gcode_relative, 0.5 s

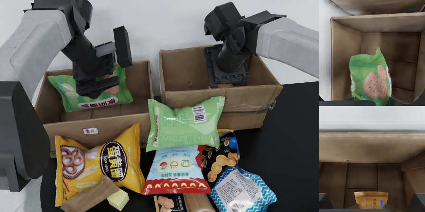R 476 -97 118, 55 -1 -83, 4 -100 4, 46. L 474 251 163, 32 -23 -92, -95 -10 -31, 63. Camera -50 87 623, 69 -1 -73, -6 -100 -4

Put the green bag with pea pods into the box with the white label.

T1 G91 G1 X-1.5 Y-1.7 Z-38.6 A-0.3 B2.5 C0.0 S41.4
T2 G91 G1 X-0.3 Y1.9 Z-31.3 A0.4 B2.9 C0.0 S57.8
